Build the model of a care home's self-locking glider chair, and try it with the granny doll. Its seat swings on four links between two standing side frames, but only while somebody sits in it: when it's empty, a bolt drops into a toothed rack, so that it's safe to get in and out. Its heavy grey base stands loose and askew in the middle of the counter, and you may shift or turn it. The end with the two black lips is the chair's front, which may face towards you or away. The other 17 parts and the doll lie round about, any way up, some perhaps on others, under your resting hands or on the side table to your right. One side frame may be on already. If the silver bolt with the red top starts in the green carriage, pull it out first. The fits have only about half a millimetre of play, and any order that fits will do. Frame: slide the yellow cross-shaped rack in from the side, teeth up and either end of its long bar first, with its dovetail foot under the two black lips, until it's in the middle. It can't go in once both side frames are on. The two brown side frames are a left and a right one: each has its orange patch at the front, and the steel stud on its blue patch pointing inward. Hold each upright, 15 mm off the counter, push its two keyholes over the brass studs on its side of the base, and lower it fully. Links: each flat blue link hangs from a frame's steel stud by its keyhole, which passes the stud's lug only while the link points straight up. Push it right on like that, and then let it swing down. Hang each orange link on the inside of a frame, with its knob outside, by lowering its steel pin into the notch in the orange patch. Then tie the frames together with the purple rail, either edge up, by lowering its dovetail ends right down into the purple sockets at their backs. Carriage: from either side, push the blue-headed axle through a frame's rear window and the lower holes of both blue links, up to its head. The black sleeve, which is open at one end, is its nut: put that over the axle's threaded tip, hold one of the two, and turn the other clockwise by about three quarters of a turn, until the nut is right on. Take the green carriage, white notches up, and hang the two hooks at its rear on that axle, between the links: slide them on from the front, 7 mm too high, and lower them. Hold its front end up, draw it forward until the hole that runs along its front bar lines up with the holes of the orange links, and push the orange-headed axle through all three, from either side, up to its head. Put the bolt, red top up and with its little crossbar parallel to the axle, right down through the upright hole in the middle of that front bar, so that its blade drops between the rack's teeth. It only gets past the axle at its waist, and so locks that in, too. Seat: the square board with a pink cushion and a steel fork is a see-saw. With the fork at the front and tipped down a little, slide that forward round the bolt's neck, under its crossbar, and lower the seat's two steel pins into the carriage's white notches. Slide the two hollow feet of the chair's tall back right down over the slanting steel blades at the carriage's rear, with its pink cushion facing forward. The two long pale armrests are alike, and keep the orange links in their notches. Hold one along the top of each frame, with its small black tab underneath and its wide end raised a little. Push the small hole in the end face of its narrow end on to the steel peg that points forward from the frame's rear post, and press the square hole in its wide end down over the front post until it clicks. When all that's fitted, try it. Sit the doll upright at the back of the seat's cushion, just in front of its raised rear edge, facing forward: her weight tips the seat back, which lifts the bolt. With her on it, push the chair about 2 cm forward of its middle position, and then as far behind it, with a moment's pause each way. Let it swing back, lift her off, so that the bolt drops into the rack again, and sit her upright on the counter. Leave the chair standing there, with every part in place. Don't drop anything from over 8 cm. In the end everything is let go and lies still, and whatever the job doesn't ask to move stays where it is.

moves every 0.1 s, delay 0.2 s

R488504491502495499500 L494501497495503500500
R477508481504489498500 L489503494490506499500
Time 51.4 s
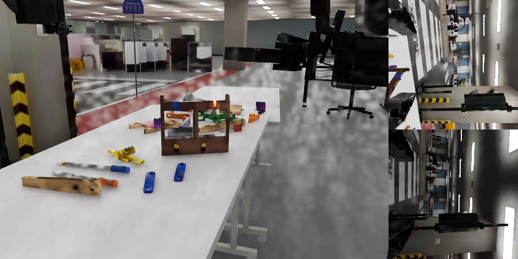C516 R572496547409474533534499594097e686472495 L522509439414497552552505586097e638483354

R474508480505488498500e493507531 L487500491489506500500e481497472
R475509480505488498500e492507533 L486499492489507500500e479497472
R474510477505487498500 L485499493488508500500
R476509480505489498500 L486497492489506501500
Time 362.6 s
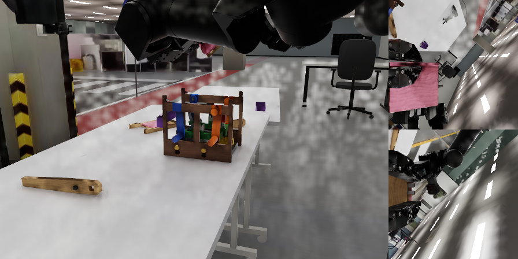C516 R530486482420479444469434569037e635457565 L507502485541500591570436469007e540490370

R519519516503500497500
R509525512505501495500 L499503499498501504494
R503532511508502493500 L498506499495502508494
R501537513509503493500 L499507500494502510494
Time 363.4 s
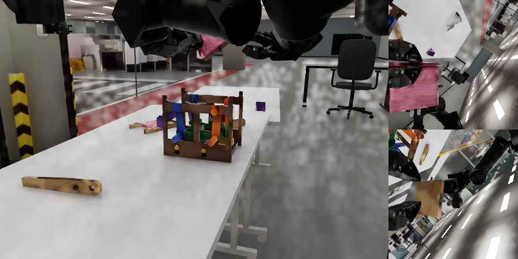C516 R538504493416496446465428560037e637449566 L506505485541512590577443472007e538488369

R502524507505501495500 L500504501496502507494
R501524508505502495500 L500504501496501507494
R501532510508503494500 L499507500495501509494
R501536512509503493500 L500507500495502510494
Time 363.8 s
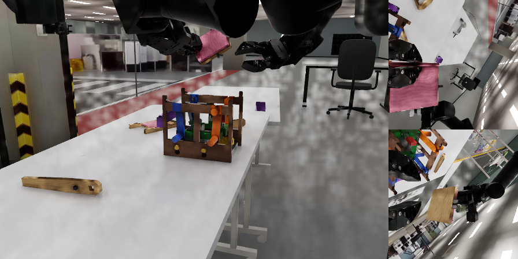C516 R537515498415508448461425553037e637450566 L505508485541523589583451475007e536486368

R502524507505501495500 L500505500497501507494
R501524507505501495500 L500504500496501507494
R501532510508502494500 L499507500495502509494
R501535513509503494500 L500507500495502510494
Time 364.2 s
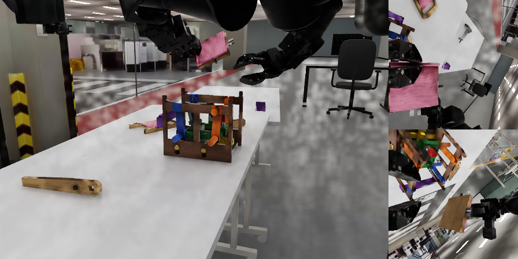C516 R537527502414519453457423547037e638452566 L504510484538533586588459477007e535484367

R501523507505502496500 L500505500496501507494
R501524507505502495500 L500505500496501507494
R501532510508502493500 L499507500495502509494
R501535512509502493500 L500507500494502510494
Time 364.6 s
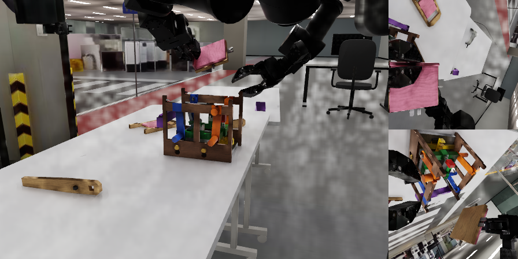C516 R536538506414530458453422541037e638455565 L503513484535543583592468478007e533482367

R501522507505501496500e506512495 L500504500496501507494
R500522508505502496500e506513494 L500504500497502507494
R500530512508503494500 L498508499495501509494
R500535513509503494500 L499507500494501511494
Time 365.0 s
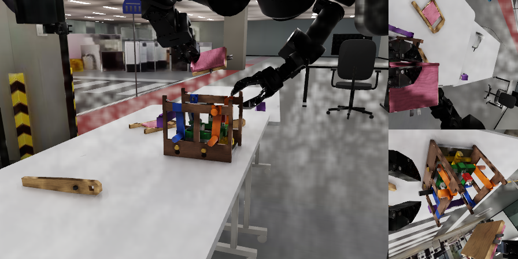C516 R536550510416541464448422534037e639460563 L503515484531553579595478478007e532480366

R500522507505502496500 L501505501496502507494
R501509502 L500506501495502509494
L497511499492502514494
L499511499492503516494
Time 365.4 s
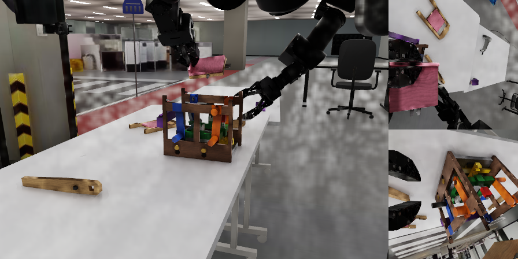C516 R536560514418549471444423529037e640465561 L501518484524562575597489478007e530478366

L499511500492503516494
L499511500491503516494
L499511500491503516494
L499513501491503516494
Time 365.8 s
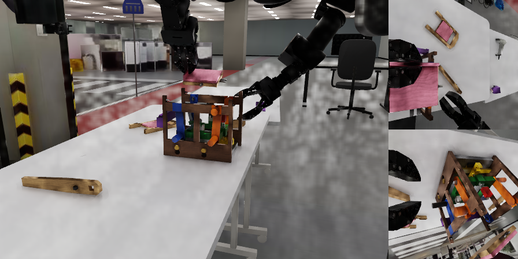C516 R536560514418549471444423529037e640465561 L499523483510575566597508475007e528476367

L500516500491503516494
L502522501495502509494
L504525502498502503494
L501524500
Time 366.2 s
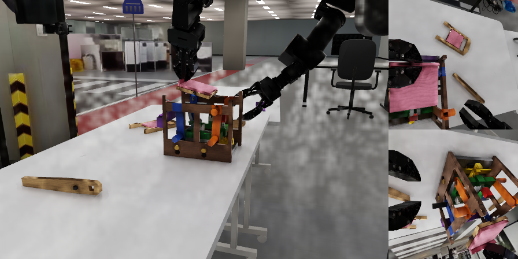C516 R537561514418549471443423529037e640465561 L498528482495583556592526471007e526473370

L502515500
L501512500
L500512501
L501514500
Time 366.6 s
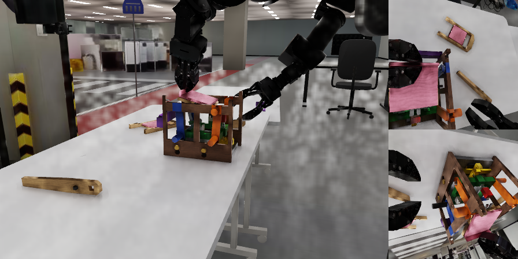C516 R537561514418549471443423529037e640465561 L498536483494583555591527469007e527475370

L501511500
L501509500
L501509501
L501509501
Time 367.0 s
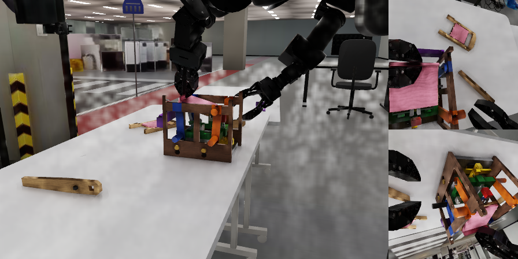C516 R537561514418549471443423529037e640465561 L498540482494583555591527469007e528477370

L501509501
L501507500
L502504500e504505501
L501502501
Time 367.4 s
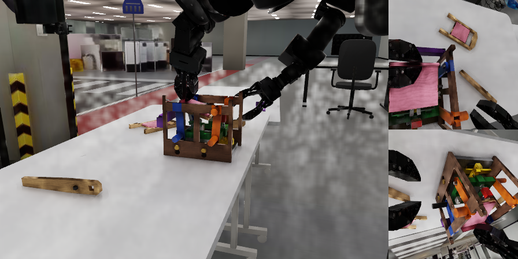C516 R537561514418549471443423529037e640465561 L498542483494583555591527469007e529478370

L502501501
L500500501
hold
hold
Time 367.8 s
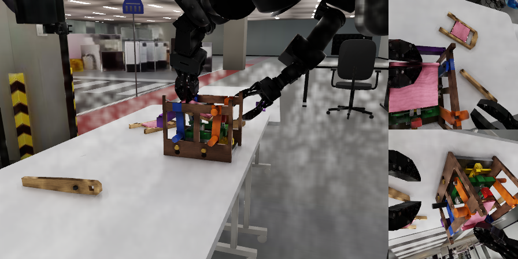C516 R537561514418549471443423529037e640465561 L498543483494583555591527469007e529479371

L502503500
L503506500
L503507500500499500494
L503508500
L504507499
L504506499500500499494
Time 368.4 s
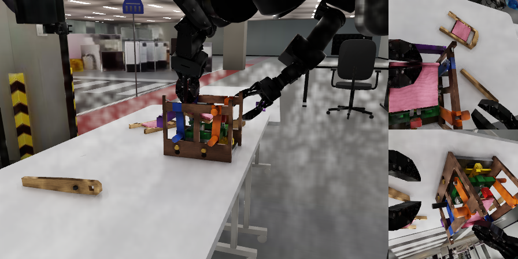C516 R537561514418549471443423529037e640465561 L499545483493583555591527470007e530480371

L504506499499500497494
L505505498499500497494
L506503499499500497494
L507503498499500497494
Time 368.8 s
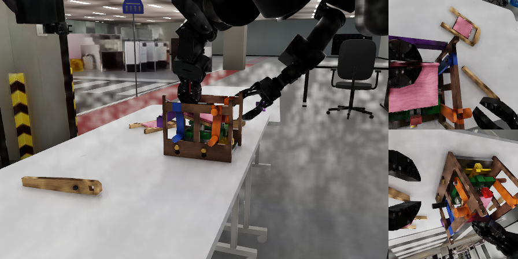C516 R537561514418549471443423529037e640465561 L500548482495584554592525470007e531481371

L505502499
L502501500
hold
hold
